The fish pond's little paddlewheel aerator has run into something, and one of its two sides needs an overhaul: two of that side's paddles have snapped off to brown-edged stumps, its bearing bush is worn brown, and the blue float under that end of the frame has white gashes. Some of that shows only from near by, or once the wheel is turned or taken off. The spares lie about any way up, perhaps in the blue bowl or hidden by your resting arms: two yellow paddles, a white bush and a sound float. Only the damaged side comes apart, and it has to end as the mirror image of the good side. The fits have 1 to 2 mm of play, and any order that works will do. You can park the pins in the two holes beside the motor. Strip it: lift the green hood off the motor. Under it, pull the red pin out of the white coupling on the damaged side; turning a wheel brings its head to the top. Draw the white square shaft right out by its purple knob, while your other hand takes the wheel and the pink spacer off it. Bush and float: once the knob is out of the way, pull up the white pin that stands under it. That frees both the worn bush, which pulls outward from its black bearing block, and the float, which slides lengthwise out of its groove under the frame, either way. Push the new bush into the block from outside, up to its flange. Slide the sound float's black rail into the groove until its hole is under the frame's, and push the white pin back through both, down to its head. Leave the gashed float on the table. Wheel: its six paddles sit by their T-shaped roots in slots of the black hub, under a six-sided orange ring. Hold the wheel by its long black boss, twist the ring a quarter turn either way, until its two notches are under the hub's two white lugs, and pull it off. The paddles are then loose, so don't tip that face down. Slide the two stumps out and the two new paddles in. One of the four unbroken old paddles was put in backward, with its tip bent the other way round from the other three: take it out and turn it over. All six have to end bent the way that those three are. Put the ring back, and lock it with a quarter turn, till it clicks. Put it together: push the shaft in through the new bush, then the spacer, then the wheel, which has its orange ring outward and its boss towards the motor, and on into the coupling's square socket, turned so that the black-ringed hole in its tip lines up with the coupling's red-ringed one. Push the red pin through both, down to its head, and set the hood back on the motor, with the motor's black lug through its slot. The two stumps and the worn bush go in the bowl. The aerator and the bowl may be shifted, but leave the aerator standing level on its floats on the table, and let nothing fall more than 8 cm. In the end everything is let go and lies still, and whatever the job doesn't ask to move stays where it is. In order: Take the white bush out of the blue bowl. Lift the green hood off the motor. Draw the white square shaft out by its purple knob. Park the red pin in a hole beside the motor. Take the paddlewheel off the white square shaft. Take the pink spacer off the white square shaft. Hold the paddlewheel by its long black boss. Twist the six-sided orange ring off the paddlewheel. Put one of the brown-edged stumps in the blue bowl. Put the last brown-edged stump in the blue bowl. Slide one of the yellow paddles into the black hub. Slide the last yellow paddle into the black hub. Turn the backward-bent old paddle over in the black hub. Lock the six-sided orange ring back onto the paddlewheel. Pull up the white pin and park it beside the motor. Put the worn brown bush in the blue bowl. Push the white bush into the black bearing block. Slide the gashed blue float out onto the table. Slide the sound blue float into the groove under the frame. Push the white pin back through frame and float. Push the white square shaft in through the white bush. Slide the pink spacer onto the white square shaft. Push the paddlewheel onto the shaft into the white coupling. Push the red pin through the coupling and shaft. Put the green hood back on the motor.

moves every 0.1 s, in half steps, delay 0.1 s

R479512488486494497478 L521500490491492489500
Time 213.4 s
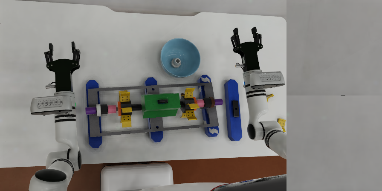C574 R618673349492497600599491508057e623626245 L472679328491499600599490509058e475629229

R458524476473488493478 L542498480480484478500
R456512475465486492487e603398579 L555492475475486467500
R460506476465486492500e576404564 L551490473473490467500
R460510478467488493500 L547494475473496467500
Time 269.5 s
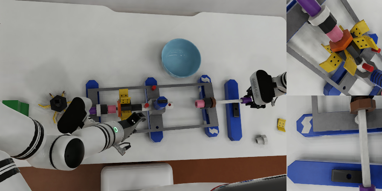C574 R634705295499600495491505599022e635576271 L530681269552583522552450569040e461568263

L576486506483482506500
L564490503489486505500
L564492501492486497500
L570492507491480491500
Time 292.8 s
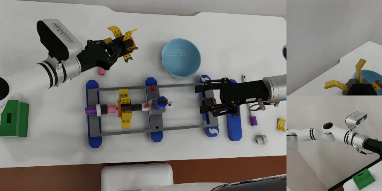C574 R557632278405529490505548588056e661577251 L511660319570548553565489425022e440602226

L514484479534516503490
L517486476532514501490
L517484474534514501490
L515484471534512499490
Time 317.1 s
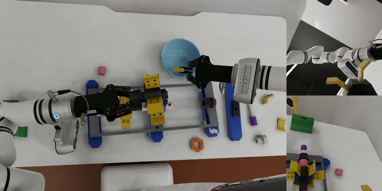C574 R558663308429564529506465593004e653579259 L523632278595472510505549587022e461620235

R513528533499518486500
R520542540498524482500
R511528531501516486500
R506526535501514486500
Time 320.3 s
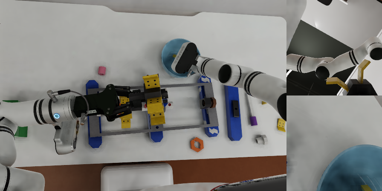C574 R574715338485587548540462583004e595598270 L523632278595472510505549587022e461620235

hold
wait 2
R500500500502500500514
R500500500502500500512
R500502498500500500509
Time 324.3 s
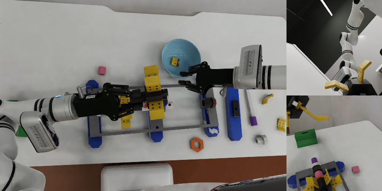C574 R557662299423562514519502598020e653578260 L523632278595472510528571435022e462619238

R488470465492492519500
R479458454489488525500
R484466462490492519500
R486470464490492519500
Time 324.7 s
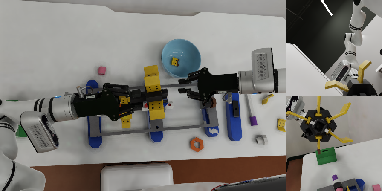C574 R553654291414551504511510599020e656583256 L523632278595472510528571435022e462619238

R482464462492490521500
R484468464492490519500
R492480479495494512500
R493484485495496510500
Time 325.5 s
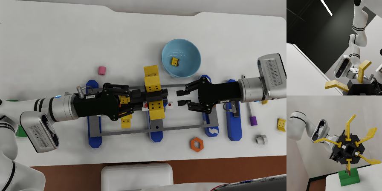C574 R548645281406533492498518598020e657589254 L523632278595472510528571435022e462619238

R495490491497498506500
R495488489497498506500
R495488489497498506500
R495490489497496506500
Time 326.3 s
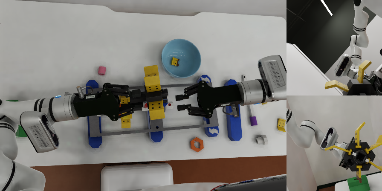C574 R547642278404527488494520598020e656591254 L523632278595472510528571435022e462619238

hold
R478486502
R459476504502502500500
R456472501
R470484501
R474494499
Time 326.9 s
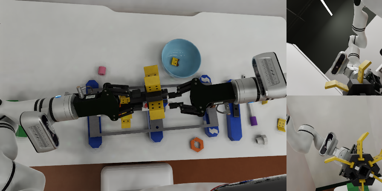C574 R540637279404527490495520598020e654590256 L523632278595472510528571435022e462619238

R476500498
R478504496
R482504496
R484504496
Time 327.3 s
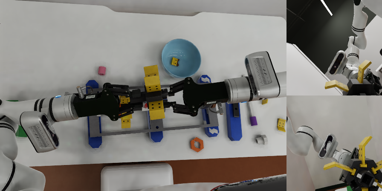C574 R536637279404527490495519598020e653591257 L523632278595472510528571435022e462619238

R488504497
R488504497
R486504497
R486504497
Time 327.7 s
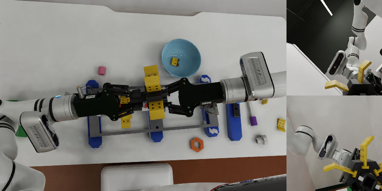C574 R534638278404527490495519598020e651591258 L523632278595472510528571435022e462619238

R492504495
R498502498
R500502498500500500494
R500502498500500500494
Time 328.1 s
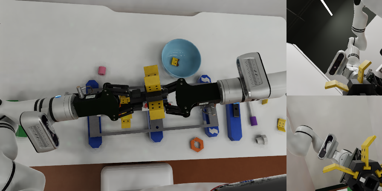C574 R532638278404527490495519598019e651592259 L523632278595472510528571435022e462619238

R500502498500500500490
R500502500500500500491
R500502500500500500493
R500500500500500500495
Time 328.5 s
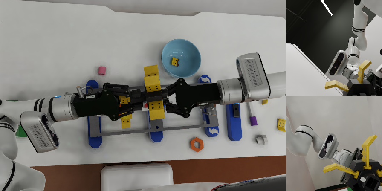C574 R532638278404527490495520598005e651592258 L523632278595472510528571435022e462619238

hold
hold
hold
R500500500500500500504
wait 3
R514496501
R530492503
R536492506
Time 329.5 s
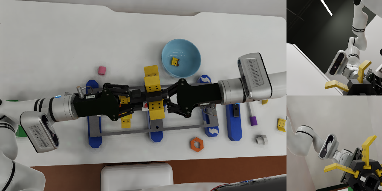C574 R535638278404527489495520598004e652591258 L523632278595472510528571435022e462619238

R530492505
R524494504
R514496503
R512496503
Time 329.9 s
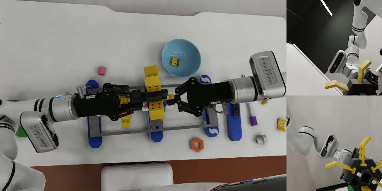C574 R539637278404527489495520598004e654590256 L523632278595472510528571435022e462619238

R514496503
R516496506
R516496506
R516494504
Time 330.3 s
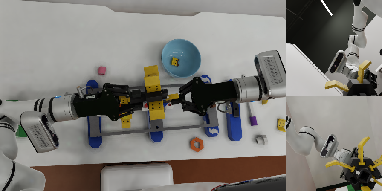C574 R541636279404527489494520598004e655589255 L523632278595472510528571435022e462619238

R510496503
R504498502
hold
hold
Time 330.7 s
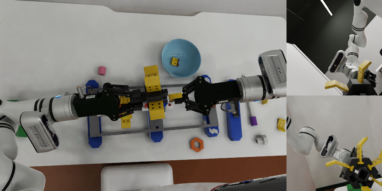C574 R543636279404527489495520598004e656588255 L523632278595472510528571435022e462619238

hold
R514518522507502487500
R528538541515502475500
R526534539514502479500
R524534539514502479500
R530542543517502474500
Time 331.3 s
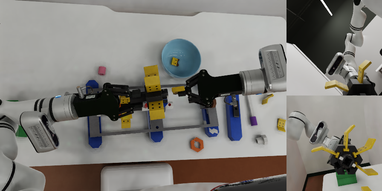C574 R547642285408539493498513599004e656583257 L523632278595472510528571435022e462619238

R524532539514502477500
R524532539514502477500
R530540545517502474500
R524530539516502480500
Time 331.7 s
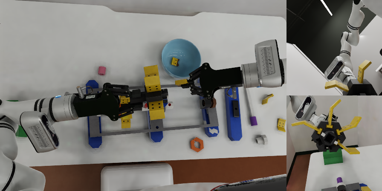C574 R553650293416555500501503600004e654577259 L523632278595472510528571435022e462619238

R524530539516502480500
R530540543517502474500
R524530539514502479500
R522528538516502480500
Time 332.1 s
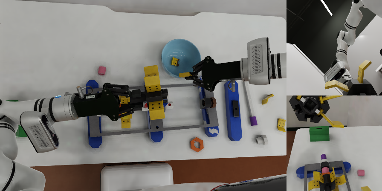C574 R559657301426567508503492600004e651572262 L523632278595472510528571435022e462619238

R530540545517502474500
R522528538514500479500
R518526540516500480500
R526540543517502476500
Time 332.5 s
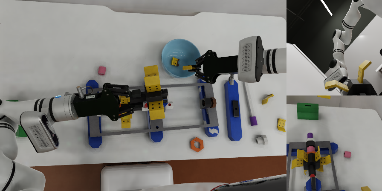C574 R565664309438577516503481598004e646568265 L523632278595472510528571435022e462619238

R516528536514500481500
R516528538516500480500
R526538545519502474500
R512526535514498479500
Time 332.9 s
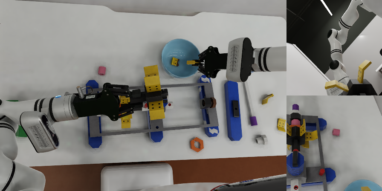C574 R572672317452584526502471596004e639564269 L523632278595472510528571435022e462619238

R508524537514498481500
R522536544519500476500
R513528533514498479500
R504526537514498481500
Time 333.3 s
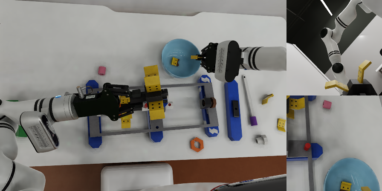C574 R577679325467587535497462592004e625562274 L523632278595472510528571435022e462619238

R517538546516502478500
R511534533514498479500
R495540526510496485500
R501556530509498487500
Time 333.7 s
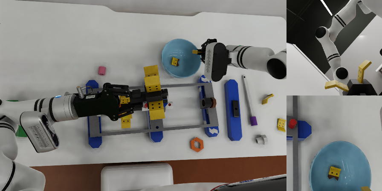C574 R582686333480587544492454588004e609565276 L523632278595472510528571435022e462619238

R502560524507500489500
R497562510
R491554507
R496550502
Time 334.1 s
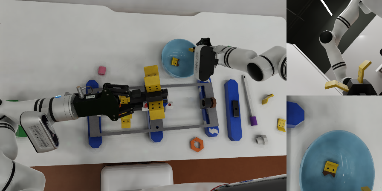C574 R582696339485586548490450586004e602576276 L523632278595472510528571435022e462619238

R496540502
R496532500
R496520498
R498516498
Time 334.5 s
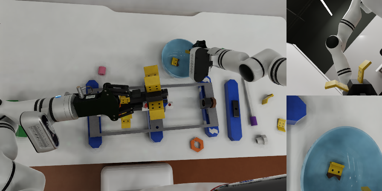C574 R582703340485587548490451586004e603585275 L523632278595472510528571435022e462619238

R496516502
R498518502
R496518500
R498518500
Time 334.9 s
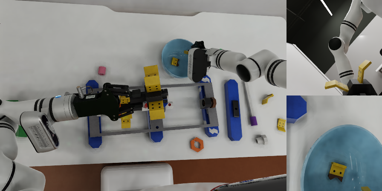C574 R582706341485586548490450586004e603588275 L523632278595472510528571435022e462619238

R496516500
R498512496
R498506496
hold
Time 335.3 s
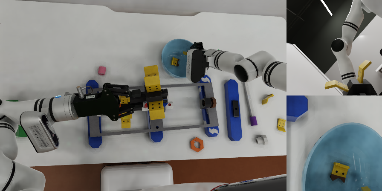C574 R581708341485587548490451586004e604591274 L523632278595472510528571435022e462619238

hold
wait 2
R498500500500498500514
R498500500500500500512
R502500500500502500509
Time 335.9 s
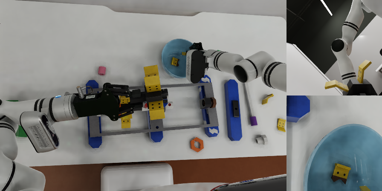C574 R581708340485587548489451586010e604591274 L523632278595472510528571435022e462619238

hold
R496498500
hold
hold
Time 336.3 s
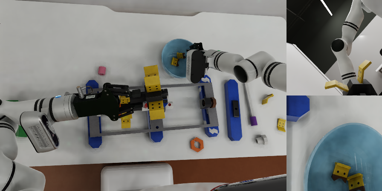C574 R581708340485587548490451586015e604590274 L523632278595472510528571435022e462619238

hold
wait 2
R503460490
R504420478
R514396485502504502500
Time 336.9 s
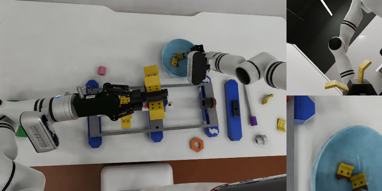C574 R582705337485588546490452587015e603585275 L523632278595472510528571435022e462619238

R520398486502510504500
R538438478497524508500
R546472479495532512500
R555498469491534511509
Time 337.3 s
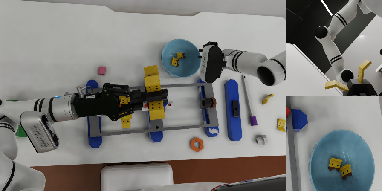C574 R587690332487588546502454589015e602567276 L523632278595472510528571435022e462619238

R555506471489536511509
R555508469489536511505
R555508469491536511500
R556510467491538513500
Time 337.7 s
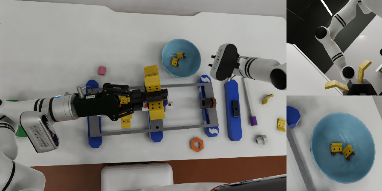C574 R597691325491590542528461588023e608564276 L523632278595472510528571435022e462619238

R555510469491538513500
R558510468489536511500
R558510468489536511500
R556510467491538509500
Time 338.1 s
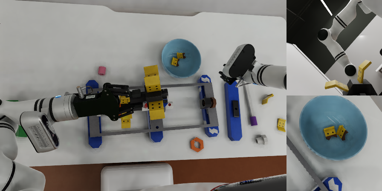C574 R608693319493592538552471580023e617564276 L523632278595472510528571435022e462619238

R556510465491538509500
R554510465491536509500
R558510468491538509500
R556510465491538509500
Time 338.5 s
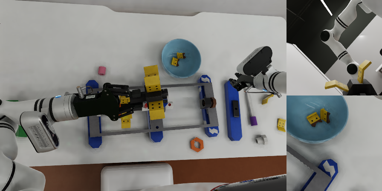C574 R618695312496594533573480565023e625564274 L523632278595472510528571435022e462619238

R556510465491538509500
R556510465493538507500
R556510467493538507500
R556510465493538507500
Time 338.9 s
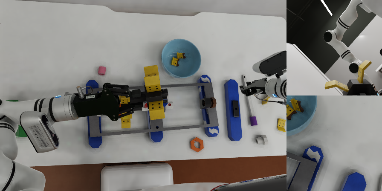C574 R630697305499596528591489541023e633564272 L523632278595472510528571435022e462619238

R558510466491538505500
R556510465491538505500
R556508467493538505500
R556510465493540505500
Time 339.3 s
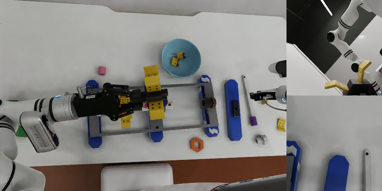C574 R639699299502597523598494519023e639565269 L523632278595472510528571435022e462619238

R556510467493538505500
R549508469494534503500
R543506472496530504500
R534506477496524504500
